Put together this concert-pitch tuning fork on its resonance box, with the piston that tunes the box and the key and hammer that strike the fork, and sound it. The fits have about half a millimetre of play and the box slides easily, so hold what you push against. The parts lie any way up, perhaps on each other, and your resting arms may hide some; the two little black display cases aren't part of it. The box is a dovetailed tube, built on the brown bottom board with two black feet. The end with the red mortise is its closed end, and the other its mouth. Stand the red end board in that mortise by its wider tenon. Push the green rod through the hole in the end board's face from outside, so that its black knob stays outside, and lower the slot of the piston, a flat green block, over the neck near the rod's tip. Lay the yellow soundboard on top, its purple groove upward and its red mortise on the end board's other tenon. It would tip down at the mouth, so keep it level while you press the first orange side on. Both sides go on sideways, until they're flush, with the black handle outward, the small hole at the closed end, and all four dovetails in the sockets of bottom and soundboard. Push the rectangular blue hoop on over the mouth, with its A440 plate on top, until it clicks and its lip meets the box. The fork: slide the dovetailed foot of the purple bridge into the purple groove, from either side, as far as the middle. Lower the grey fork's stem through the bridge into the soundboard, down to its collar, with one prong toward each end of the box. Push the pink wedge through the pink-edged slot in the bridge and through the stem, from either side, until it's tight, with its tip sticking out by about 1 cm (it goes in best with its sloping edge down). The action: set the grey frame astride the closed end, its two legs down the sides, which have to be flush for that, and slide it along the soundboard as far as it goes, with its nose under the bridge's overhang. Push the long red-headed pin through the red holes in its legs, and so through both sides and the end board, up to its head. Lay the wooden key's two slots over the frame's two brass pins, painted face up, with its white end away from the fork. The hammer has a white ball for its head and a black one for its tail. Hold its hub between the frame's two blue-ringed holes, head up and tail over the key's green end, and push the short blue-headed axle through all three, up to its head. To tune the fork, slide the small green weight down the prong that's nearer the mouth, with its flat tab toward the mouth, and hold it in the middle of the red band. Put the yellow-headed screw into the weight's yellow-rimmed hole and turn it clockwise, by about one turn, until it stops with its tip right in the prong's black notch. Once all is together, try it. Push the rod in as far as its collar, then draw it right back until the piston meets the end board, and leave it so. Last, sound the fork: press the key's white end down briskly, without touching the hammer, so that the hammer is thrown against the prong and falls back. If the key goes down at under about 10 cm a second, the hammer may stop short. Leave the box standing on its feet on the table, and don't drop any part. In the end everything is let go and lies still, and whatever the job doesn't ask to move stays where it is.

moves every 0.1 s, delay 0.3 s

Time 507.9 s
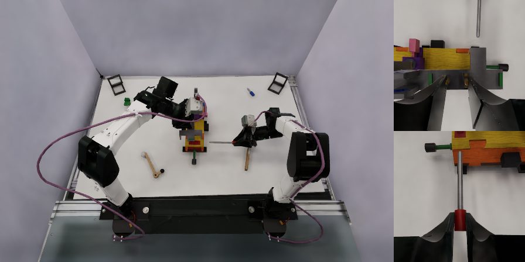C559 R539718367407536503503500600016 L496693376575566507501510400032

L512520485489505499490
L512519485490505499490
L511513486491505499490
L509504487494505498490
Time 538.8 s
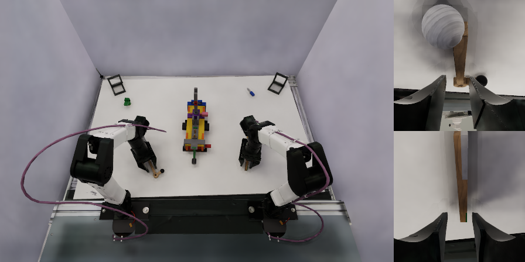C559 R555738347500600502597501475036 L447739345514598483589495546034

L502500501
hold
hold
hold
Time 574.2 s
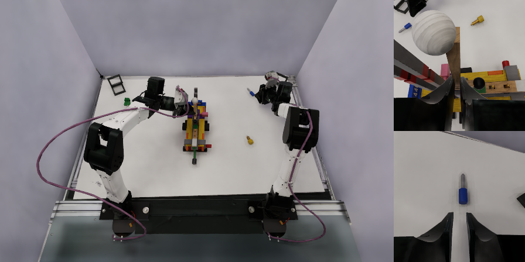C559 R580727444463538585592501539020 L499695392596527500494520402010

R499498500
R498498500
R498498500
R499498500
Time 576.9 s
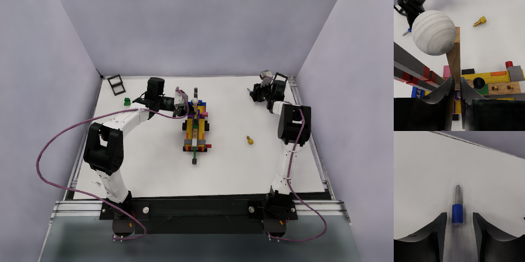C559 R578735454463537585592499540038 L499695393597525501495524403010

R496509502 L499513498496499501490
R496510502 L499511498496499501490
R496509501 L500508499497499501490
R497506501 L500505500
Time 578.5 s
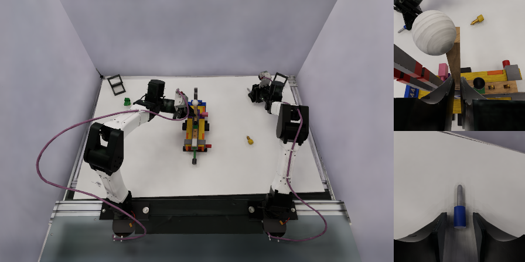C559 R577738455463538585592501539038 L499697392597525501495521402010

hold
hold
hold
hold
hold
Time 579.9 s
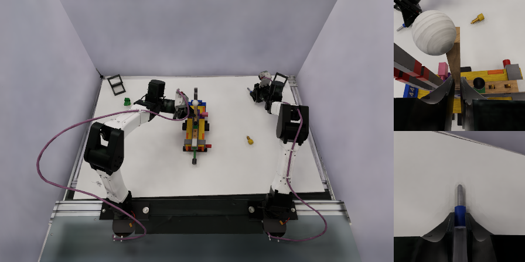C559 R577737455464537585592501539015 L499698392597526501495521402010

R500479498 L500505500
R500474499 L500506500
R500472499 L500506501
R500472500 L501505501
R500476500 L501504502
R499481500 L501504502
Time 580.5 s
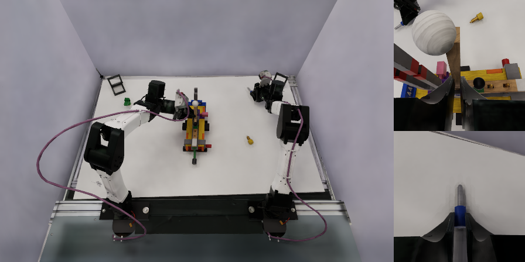C559 R577736455464538585592501539015 L499699392597526500495520402010

R500485499 L501505502
R500486500 L501507502
R500486500 L501508502
R500486501 L501506502
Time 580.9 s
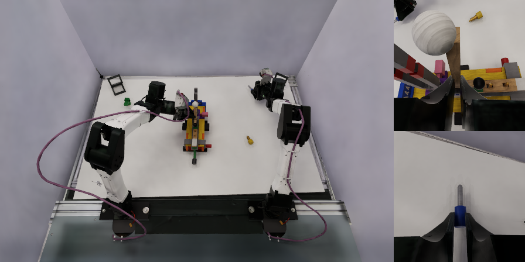C559 R577732455464538585592501539015 L499700391596526500495519402010

R500488501 L501503503
R500495500 L501500503
L501499503
R500506499 L501499503
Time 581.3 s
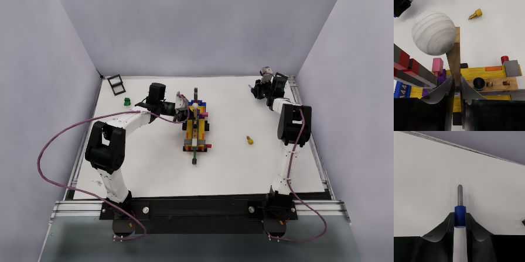C559 R577729455464538585592501539015 L499703391596527500495519402010

R500506499 L501500503
R500505499 L501500502
R500505499
R500505499
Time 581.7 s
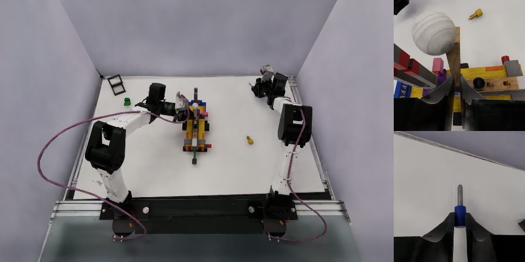C559 R577728455464537585592500539015 L499703391596526500495519402010

R500505499
R500505499
R500505499
R500505499
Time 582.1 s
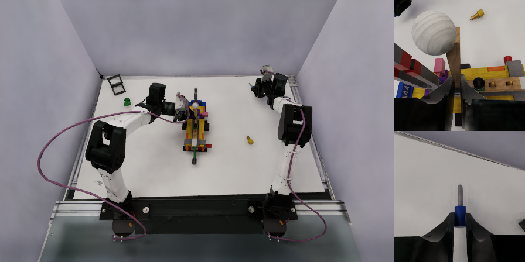C559 R577728455464537585592500539015 L499703392597526501495521402010

R491497489504495497490
R482491478508490495490
R483489477508490495490
R476473476514485494490
R470459479519482493490
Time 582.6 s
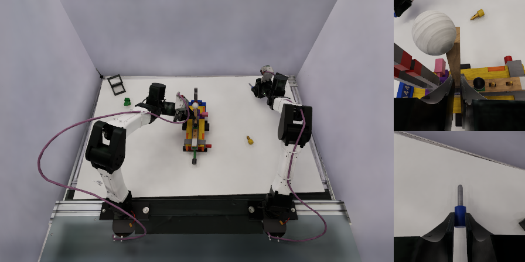C559 R577730453463539585592500540015 L499703392597526501495521402010

R472464481517484494490
R469466478518482494490
R467468475519481493490
R473477477515484494490
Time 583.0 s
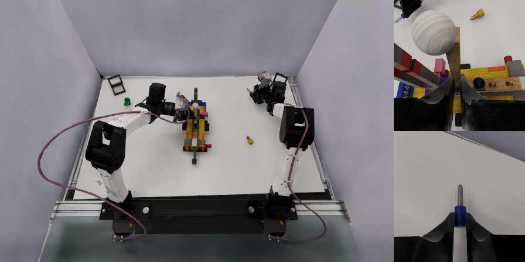C559 R573728446457535583588493548015 L499703392597526501495521402010

R470475474516482493490
R468471473518481493490
R473477475515484494490
R470477471516482494490
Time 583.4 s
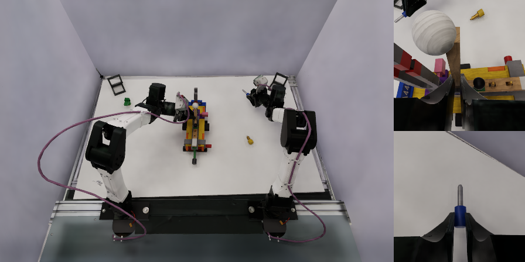C559 R566722439448529581580482557015 L499703392597526501495521402010

R468477470517481493490
R474483474514484494490
R471483471515482494490
R469482469516481493490
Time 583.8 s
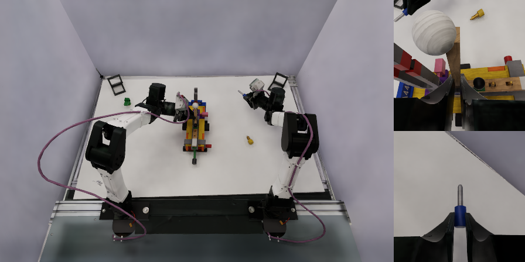C559 R560717432440523576570471565015 L499703392597526501495521402010

R466486460517479492490
R462486457519477491490
R461486457520476491490
R463489457520476491490
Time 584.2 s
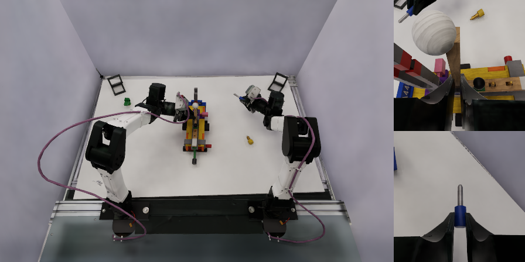C559 R553714424431519570559459570015 L499703392597526501495521402010

R464493456519476491490
R464496455519476491490
R464498455519476491490
R464500454519476491490
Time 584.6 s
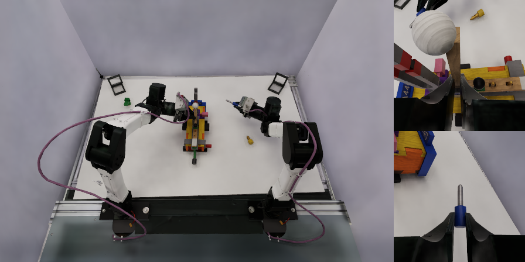C559 R543711413420515558541443572015 L499703392597526501495521402010

R465502454518477492490
R468505456515479493490
R475507463510482494490
R476509473505487496490
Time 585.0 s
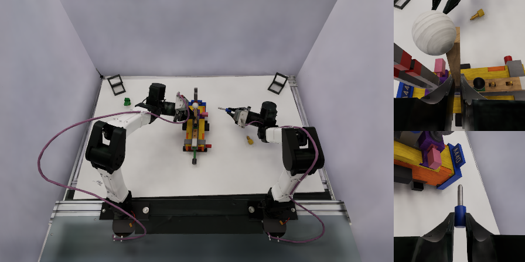C559 R534709402411514543520427566015 L499703392597526501495521402010

R478509481501492497490
R477510485499494499490
R480511488497496499490
R485511492497498499490
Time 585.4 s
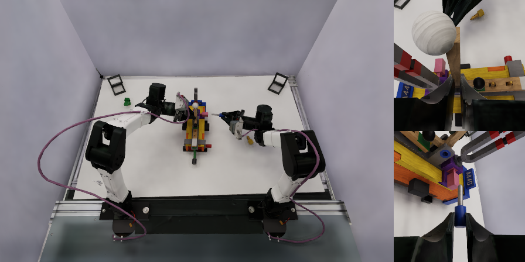C559 R525709394406514531506418556016 L499703392597526501495521402010

R488512494497499499490
R489512495497500499490
R489513496496500499490
R489514496495500499490
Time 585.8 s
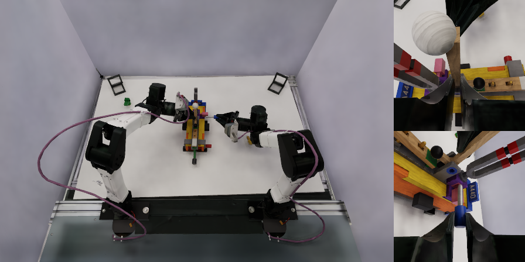C559 R520708392405514528504417555016 L499703392597526501495521402010

R492515496495500499490
R495514497494500500490
R497513497495500500490
R497513497494500500490
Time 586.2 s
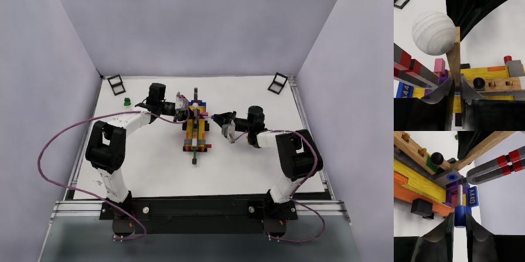C559 R517708392405514527503416554016 L499703392597526501495521402010

R497513497494500500490
R498514496494500500490
R498512496495500499490
R499509496496500499490
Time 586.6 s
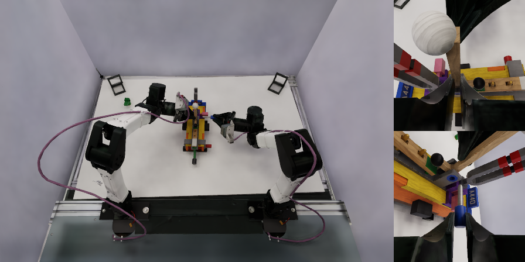C559 R517709392405514528503416554016 L499703392597526501495521402010

R499504497
R500503498
R501503499
R501503499
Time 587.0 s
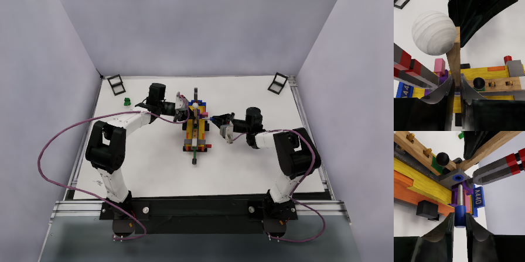C559 R516711391405515527503418557016 L499703392597526501495521402010

R501502499
hold
hold
hold
hold
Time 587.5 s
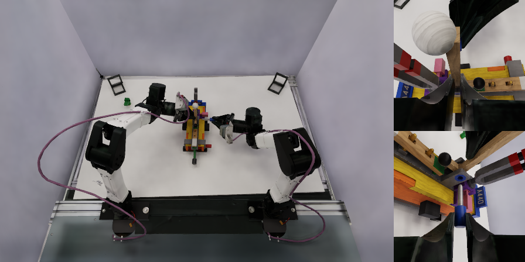C559 R516712391405516527503419558016 L499703392597526501495521402010

R500498500
R500498500
R500498500
R500498500
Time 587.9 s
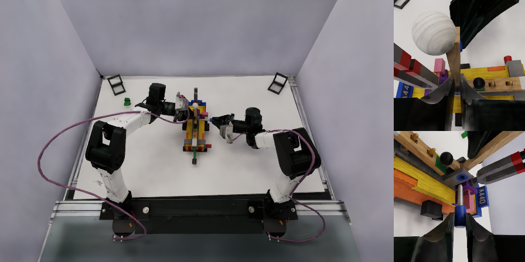C559 R516712391405517527503419559016 L499703392597526501495521402010

R498496500
R496495501
R493495501
R491494501
R492495501
R495494502
R497494503
R498494504
R497494503
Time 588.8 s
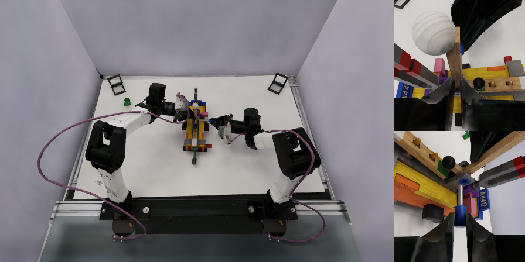C559 R514712390405517526502419559016 L499703392597526501495521402010

R497494503
R497494503
R498494503
R499494504
R499494504
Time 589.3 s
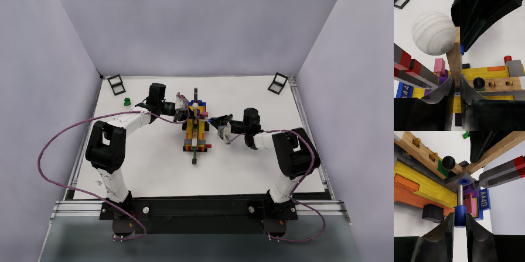C559 R514713390405517527502419559016 L499703392597526501495521402010

R499494503
R500497501
hold
hold
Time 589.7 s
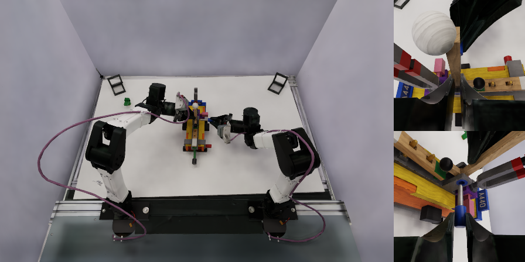C559 R514712391405517527502419559016 L499703392597526501495521402010

hold
hold
hold
hold
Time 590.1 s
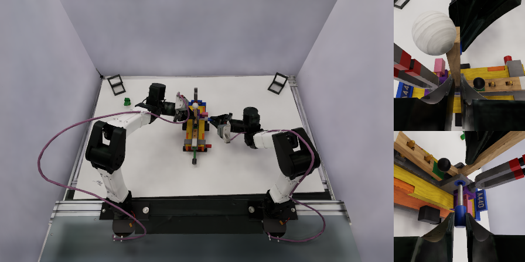C559 R514711391405516527503419558016 L499703392597526501495521402010

R498501499
R496501499
R494501499
R493502499
R492502500
R491502500
R489502500
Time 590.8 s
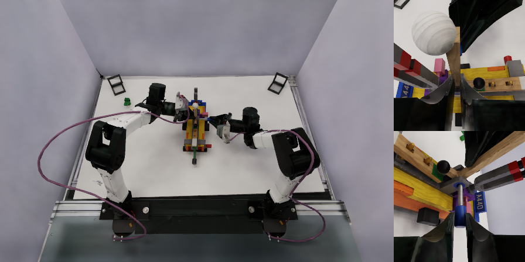C559 R513711391405516527503418558016 L499703392597526501495521402010

R487501500
R490501500
R492500500
R495500501
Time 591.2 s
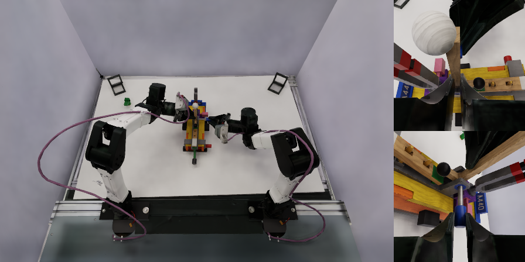C559 R511711391406517528503419558016 L499703392597526501495521402010

R495500501
R495500501
R496500501
R496500500
R497499500
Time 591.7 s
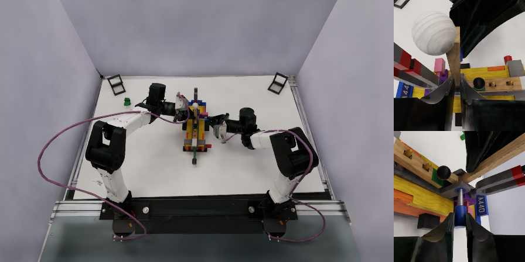C559 R510711391406517528503419559016 L499703392597526501495521402010

R498499500
R498499500
R498499499
hold
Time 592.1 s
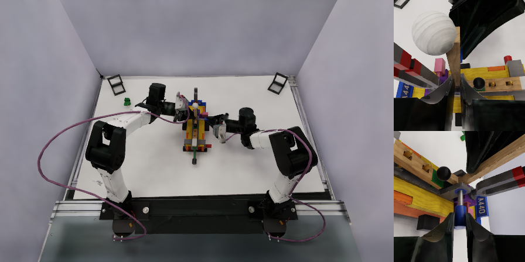C559 R510711391405517528503419559016 L499703392597526501495521402010

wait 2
R496499499
R493499499
R491499499
R489499499
R493499499
R494499500
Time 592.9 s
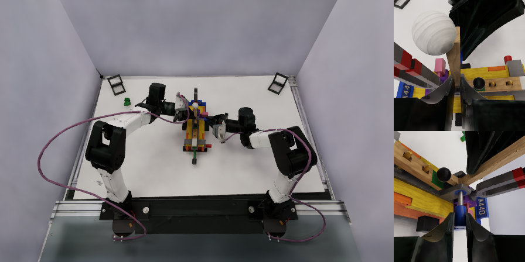C559 R508711391405517527502419558016 L499703392597526501495521402010

R494500500
R494499500
R494499500
R494499500
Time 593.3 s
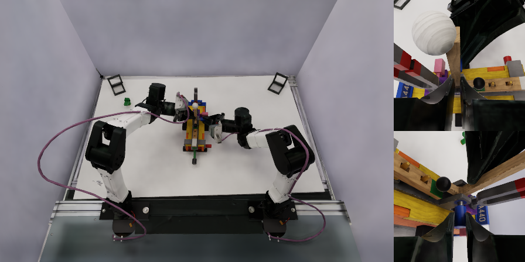C559 R505711391405517527502419558016 L499703392597525500495521402010

R496499500
R496499499
R497499499
R497499499
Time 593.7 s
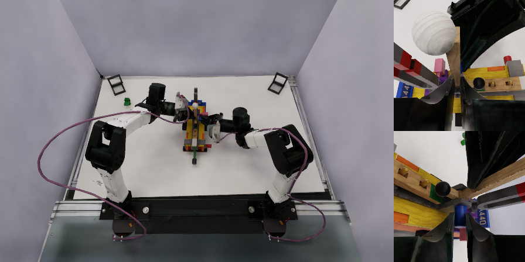C559 R503711392405517527502419558016 L499703392597526501495521402010

R497499499
R497499499
R497499499
R497499499
R497499499
R497499499
R497499499
R497499499
R497499499
R497499499501500500518 L500500500500500500519
R497499499501500500518 L500500500500500500519
R497499499501500500517 L500500500500500500518
R505504502
R510507504498503499500 L498499501
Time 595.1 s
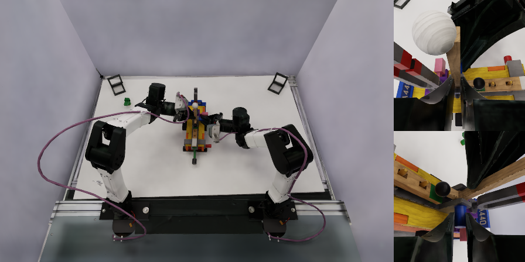C559 R501710391405516526502418557031 L499703392597526501495521402026

R509507504498503499500 L498500501
R507507502
R516506501
R524505499
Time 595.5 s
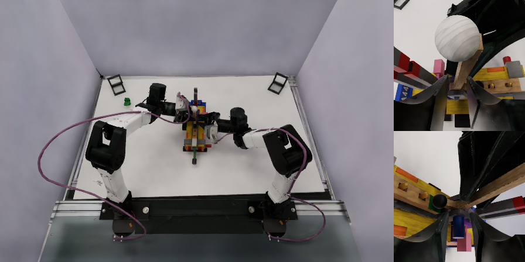C559 R500709390404515525502417556032 L499703392597526500495521402028

R530504495
R531499490
R527494486499498501500 L493498501
R525494484497500501500 L486496501
R524501483493504503500 L480494501
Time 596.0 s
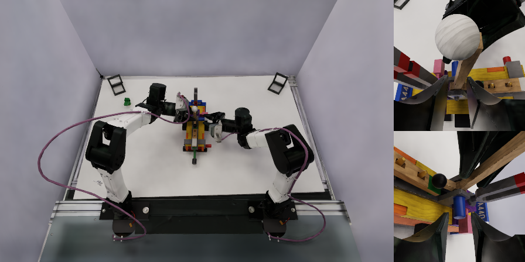C559 R507712393406516530504419558032 L499703392597526500495521402028

R523506482488509504500 L475490502
R524507484485513506500 L474485501
R526504488485516508500 L475481499503502497500
R528501492486519509500 L472480504502498498500
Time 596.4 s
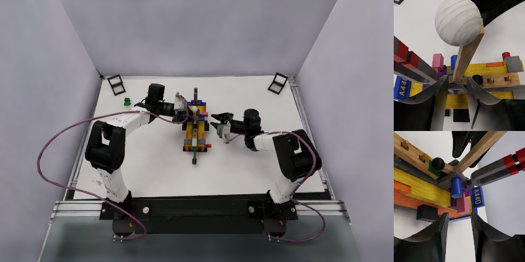C559 R515711390407515533508420560032 L496704392596528501496519402028

R529501493486521509500 L468479509500493500500
R529502493485521509500 L463483515498487502500
R529501494485522509500 L460487519496483503500
R531502495485522509500 L458492522494479505500
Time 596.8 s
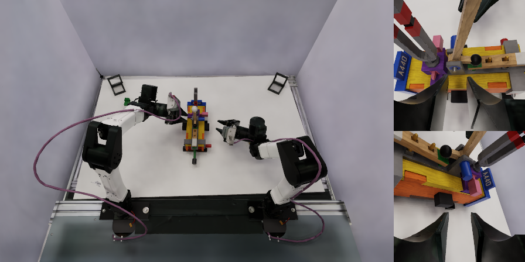C559 R522714386411516543521431569032 L488706393595530503499515401028

R531505494485522509500 L457498522491476506500
R531507493484522509500 L455503522489475507500
R531509492484522509500 L455505521488474507500
R531511491483522509500 L454507520488474507500
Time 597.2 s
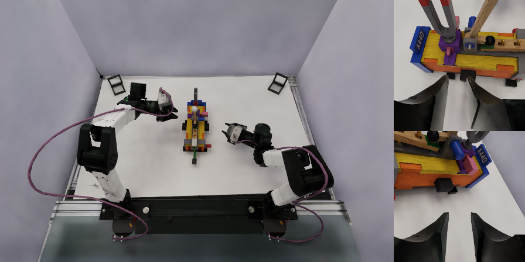C559 R531715383421516559542444571032 L476705399592534519516511402028

R532514490481522509500 L453506520488473507500
R533517489480522509500 L452505521489473507500
R533519489479522508500 L452504522489473508500
R532522487479522508500 L452502523489473508500
